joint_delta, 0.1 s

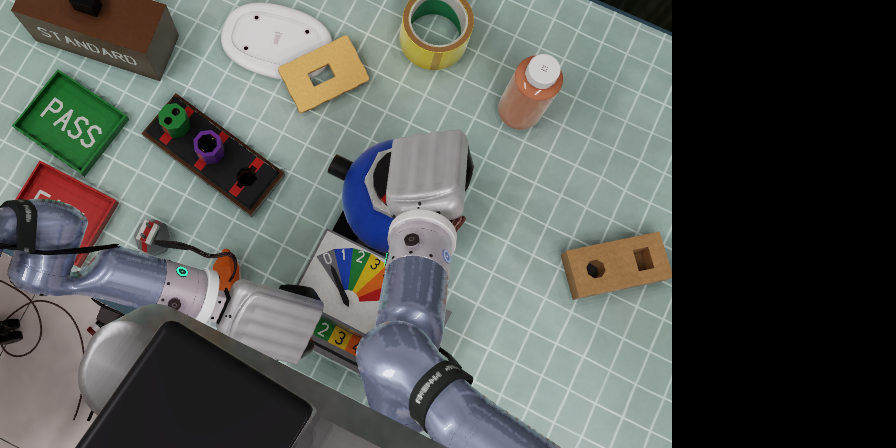R joints 93 -69 26 -98 37 53 -93, 472 -7 233, -4 7 -100, 90 44 0, 38, tips -13 65 147, -28 118 145, -27 76 81, -46 83 80, -63 89 75. L joints -45 -75 -17 -101 135 23 14, 286 72 108, 0 -1 -100, 7 -100 1, 43, tips 13 62 145, 28 121 142, 26 80 79, 43 81 74, 61 89 69. Camera 230 -36 1109, 19 10 -98, 47 -88 0

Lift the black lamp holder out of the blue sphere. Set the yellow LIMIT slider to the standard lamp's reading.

R559497490584569461411512t500498501i500501500 L506465511537507509509498t500500500i500500500
